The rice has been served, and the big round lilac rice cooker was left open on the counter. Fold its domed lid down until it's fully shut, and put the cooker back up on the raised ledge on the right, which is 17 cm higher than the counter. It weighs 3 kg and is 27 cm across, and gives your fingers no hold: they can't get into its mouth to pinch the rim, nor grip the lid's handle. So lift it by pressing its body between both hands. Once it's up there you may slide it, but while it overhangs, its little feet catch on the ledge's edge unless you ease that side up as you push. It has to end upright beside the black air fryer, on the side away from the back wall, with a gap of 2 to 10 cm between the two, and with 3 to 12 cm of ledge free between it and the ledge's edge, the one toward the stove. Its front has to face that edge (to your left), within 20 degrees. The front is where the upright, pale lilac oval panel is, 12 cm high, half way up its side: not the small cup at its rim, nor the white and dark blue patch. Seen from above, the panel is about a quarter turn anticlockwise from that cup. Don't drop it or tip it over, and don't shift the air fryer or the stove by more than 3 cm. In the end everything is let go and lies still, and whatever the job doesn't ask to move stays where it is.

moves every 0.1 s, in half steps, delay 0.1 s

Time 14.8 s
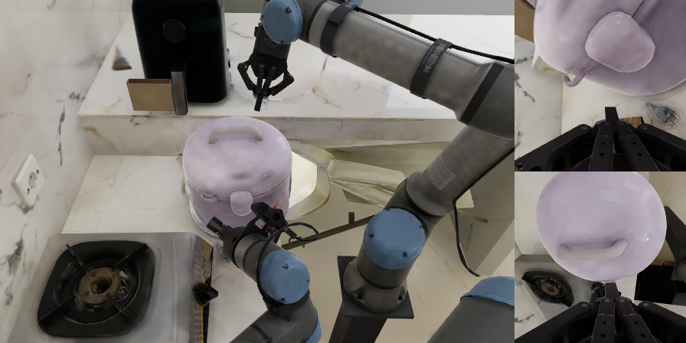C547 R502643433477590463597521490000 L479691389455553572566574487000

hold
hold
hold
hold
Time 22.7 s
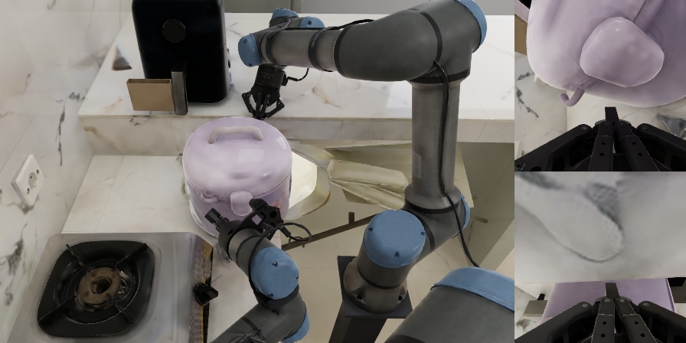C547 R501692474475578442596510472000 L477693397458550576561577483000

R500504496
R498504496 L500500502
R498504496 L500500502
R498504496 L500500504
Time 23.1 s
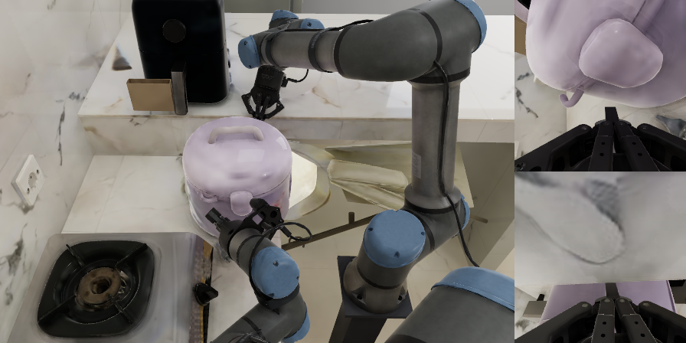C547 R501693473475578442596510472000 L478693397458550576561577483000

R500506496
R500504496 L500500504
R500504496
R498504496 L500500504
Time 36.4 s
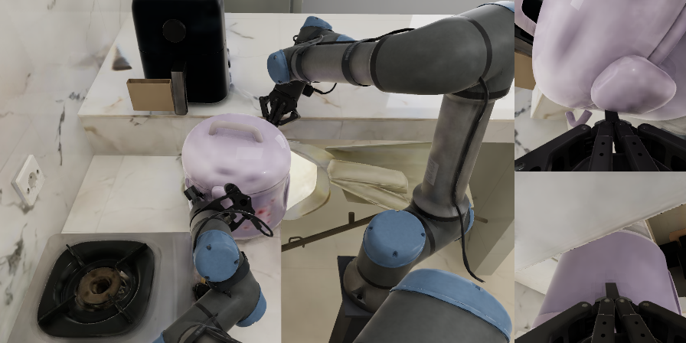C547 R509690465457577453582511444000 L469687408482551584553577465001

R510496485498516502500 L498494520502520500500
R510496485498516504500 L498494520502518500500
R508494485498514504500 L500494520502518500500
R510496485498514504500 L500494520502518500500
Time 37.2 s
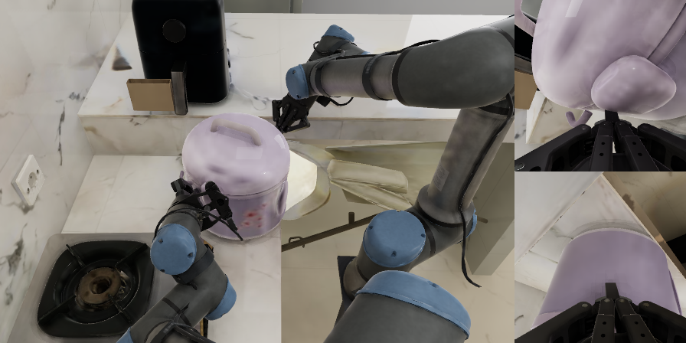C547 R514690460448577462569511429000 L464687413499551586545577455001

R508496485498514504500 L503494524504518500500
R508496485498516504500 L503494524502518500500
R506496483498516504500 L503494524504518502500
R506494483498516504500 L503494524506520503500
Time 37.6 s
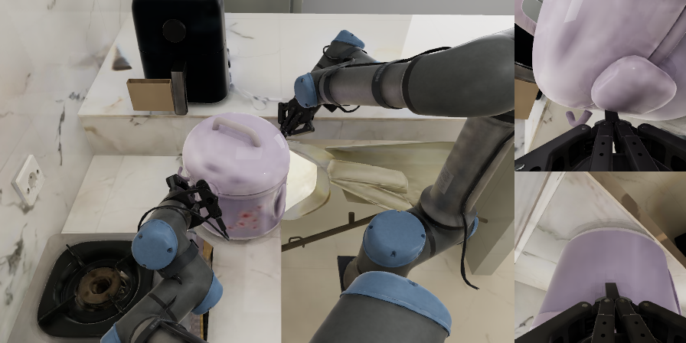C547 R517690458444576467562512422000 L462687415507551586540577451001

R506494483498514504500 L505494524508520503500
R506494483498514504500 L507494523506518503500
R508498485500514502500 L506486534509524505500
R508498485500516502500 L504490536511526505500
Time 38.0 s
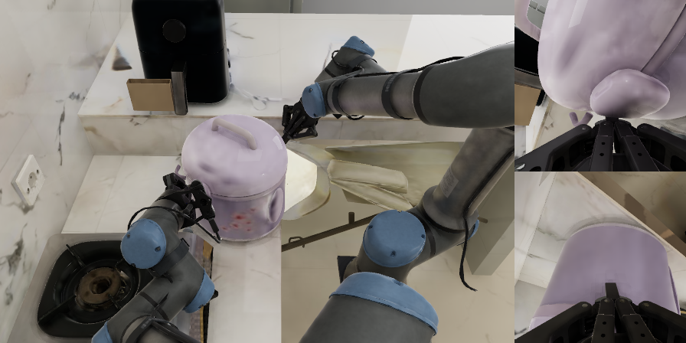C547 R518690455440575471555512418000 L460687417512549587536579451000

R506496483500514502500 L509496525506518503500
R510502483500516500500 L503492540511528507500
R508502481498514500500 L509498525506518503500
R510502479498514500500 L507496525508518501500
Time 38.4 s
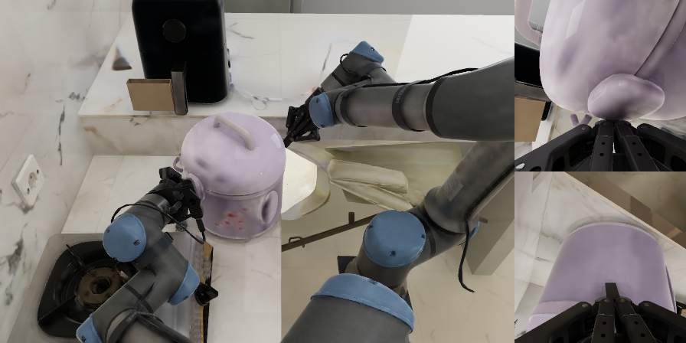C547 R520689453437575479545514412000 L458687421521546586527582450000

R507502477498514500500 L507496525506516501500
R507500475498516502500 L507496523506516503500
R508500467498520502500 L505500524506516503500
R507502473498518502500 L509496529508518503500
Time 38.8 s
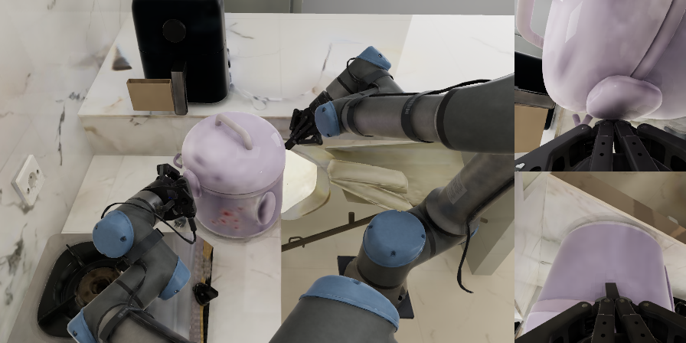C547 R521688451436575483540514409000 L458686424526544586523584451000

R507502469498520500500 L506496534511522505500
R506502483500514500500 L505490544513526507500
R506504483500516500500 L505496546513528507500
R506502481500516500500 L509504523506516501500
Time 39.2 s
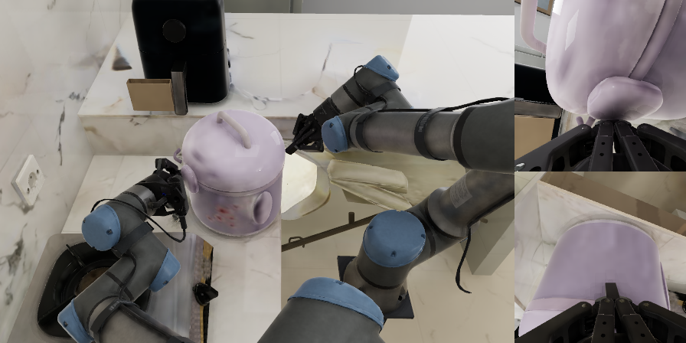C547 R522689446433574490529514405000 L456686427533540585516587453000

R504504483500516500500 L510504535508520503500
R504504481502514500500 L508506535510522503500
R504508483502514500500 L509510525506514499500
R504506481500516498500 L509512525506516499500
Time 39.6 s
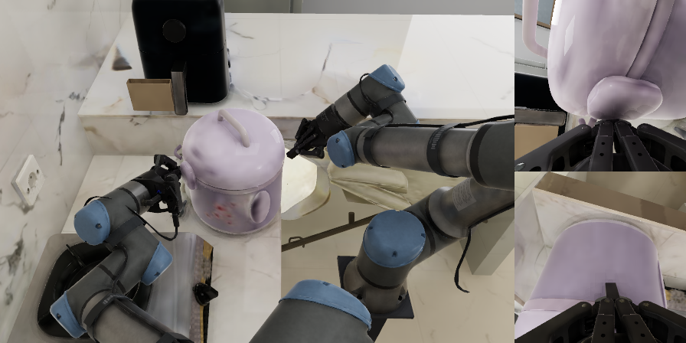C547 R523689443433574498519514403000 L456685432542536583509589456000

R504506483500514500500 L509512523504514500500
R502504486500514500500 L510510531506518501500
R503506488500510500500 L510512531504518502500
R501506490500510498500 L516514518500512498500
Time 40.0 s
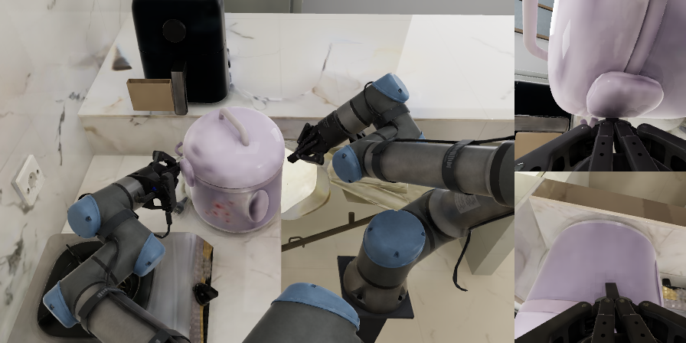C547 R523690440433574503511514402000 L455686434546535582506590457000

R501506490500508500500 L511510529504518502500
R501504492500508500500 L512512515500508498500
R501504494 L514514517498508498500
R502504496 L512510517500510500500
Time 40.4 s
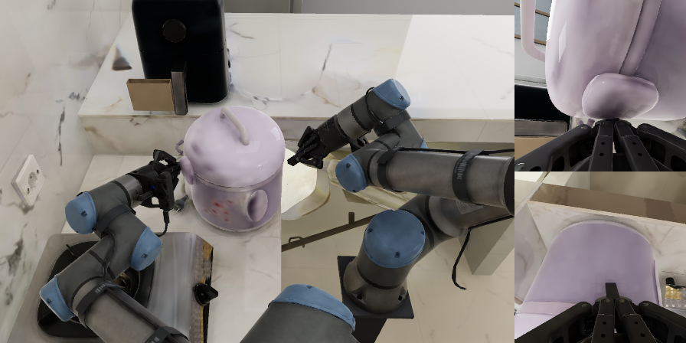C547 R523690438433574506506514401000 L455686436551535579503591458001

R502506498 L515512510498506498500
R502508500 L510512515500506500500
R502510500 L504516502
R504510500 L500516500
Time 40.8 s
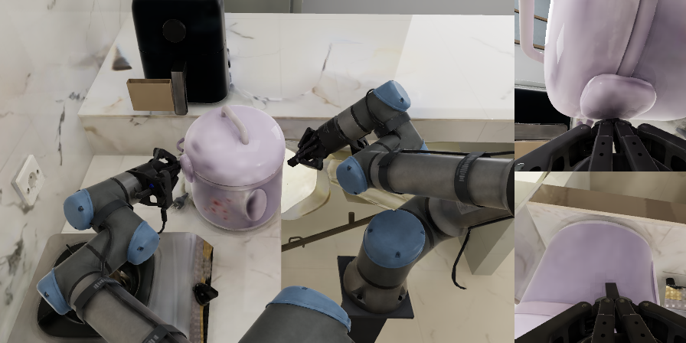C547 R523691438433574507506514401000 L456687437552535578503591458001

R506508499 L498516500
R508504501 L494514497
R510496501 L488506499
R510488501 L484492498
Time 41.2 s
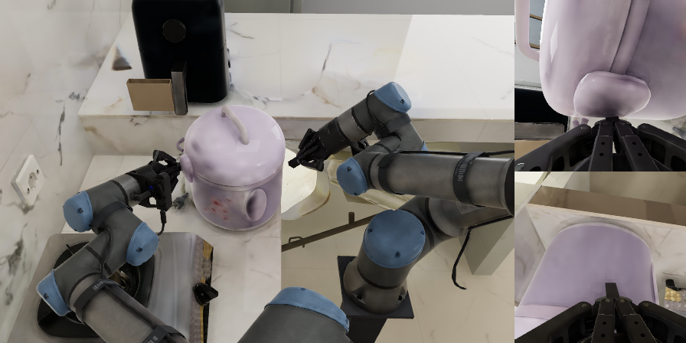C547 R524692438433574506506514401000 L455688437553535578503591458001

R512480501 L480486500
R514480502 L478484499
R512488503 L486492500
R504496502 L494500501
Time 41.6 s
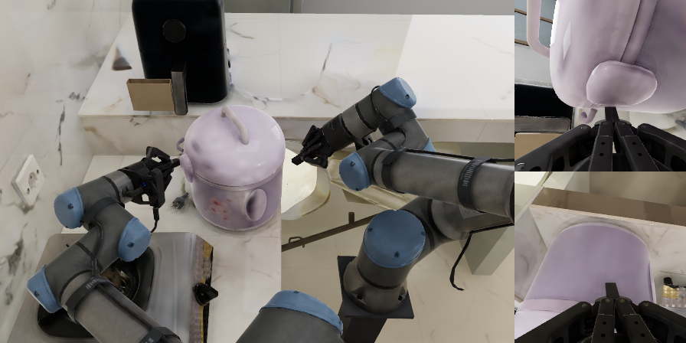C547 R526688438433574506506514401000 L451684436553535578503591458001

L500506502
L500506502
R500500500 L500500500
hold
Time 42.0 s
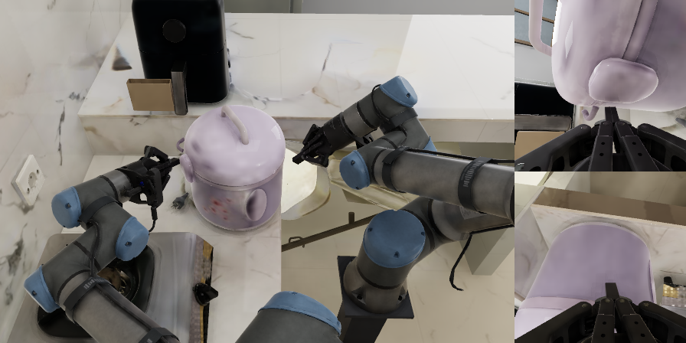C547 R526688438433574507506514401000 L451684436553535578503591458001

hold
hold
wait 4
R501500510502494500500 L493502495500498500500
R502500518502490500500 L485502490500494500500
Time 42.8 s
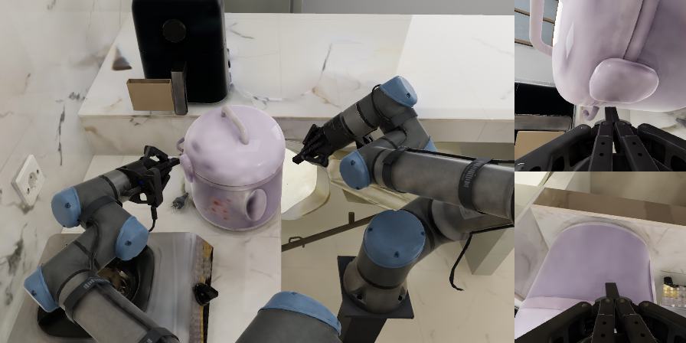C547 R526688438433574506507514401000 L451684436553535578503591458001

R503500528504486500500 L478500484500490500500
R503502530504486500500 L476492483500490502500
R503502530504486500500 L478492484500492502500
R503502528504486500500 L484496480498488500500
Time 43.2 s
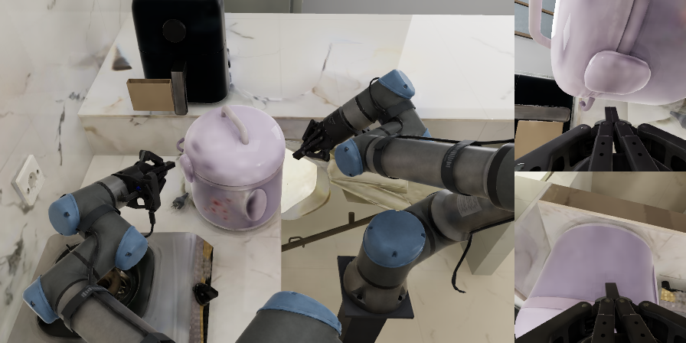C547 R527688443433574502516517403000 L447685433548535581505591458001

R503500530504486500500 L491498477496482498500
R503500528504486500500 L495496474494482499500
R501500530504486500500 L501496476494482499500
R501500528504486500500 L507498475494482499500
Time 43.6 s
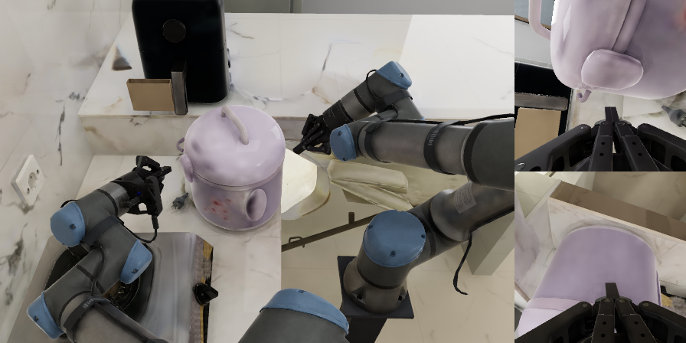C547 R527688448433574498525519405000 L446686429540537584510589456001

R501502528504486500500 L511498477494482499500
R499502528502486500500 L509496477492482499500
R495502531502484500500 L511498477492480499500
R495500529502486500500 L511498477492482499500
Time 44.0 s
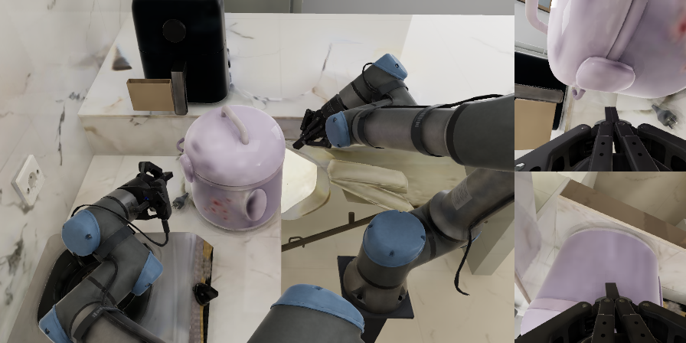C547 R527689454434575493533520408000 L447686425530541586517587453001

R493500527500486500500 L514498478494482499500
R493500527500484500500 L514498478494482499500
R491500527500484500500 L516498480496482498500
R491502527500484500500 L516498480496480498500
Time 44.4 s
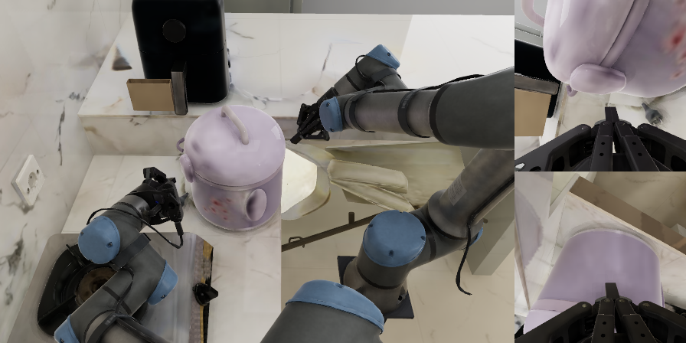C547 R526689459435575486543521412000 L450687421520544587524584452001

R489502527500486500500 L518498480498480498500
R491502525500486500500 L516498480498480498500
R489500525500484500500 L518498482498480498500
R487500526500482500500 L518500482498478500500
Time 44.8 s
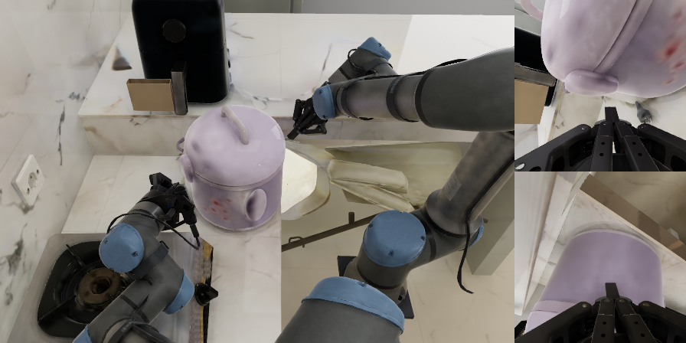C547 R524689463437575481550521416000 L452688418511545589530583454001

R487502526500484500500 L520498482500480500500
R487502524500484500500 L518498482500480500500
R483502524500484500500 L520498484500480498500
R482502522500484502500 L521498486500480500500
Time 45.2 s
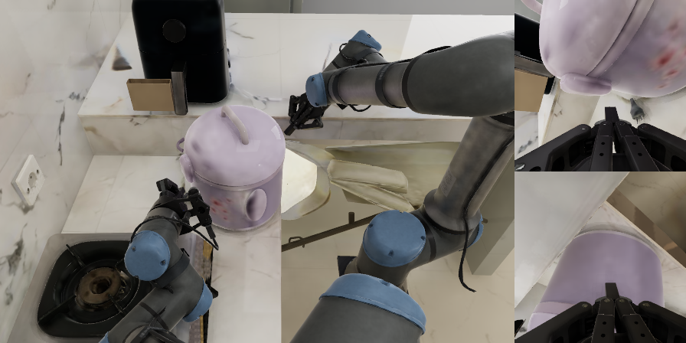C547 R522690467439575474558520421000 L456689414500546589536583457001

R482504520500484500500 L521500486502480500500
R482502522500482500500 L522500483502480500500
R480502522500482500500 L521500486502480500500
R482502518500484502500 L521500492502484500500
